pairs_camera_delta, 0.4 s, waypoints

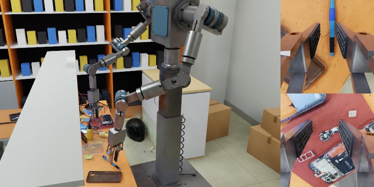R -330 178 1948, 0 94 34, 44 -31 85, 42. L -144 356 1423, -16 84 51, 74 -24 63, 24. Base. Camera 863, 0 -94 -34

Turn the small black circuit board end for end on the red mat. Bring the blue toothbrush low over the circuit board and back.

R: position x=-1 y=-1 z=+1 rotation rx=+0.0 ry=+44.1 rz=+16.3 grip=-9 | L: grip=-1 | base forward=+0 left=+0 turn_left=+0.0
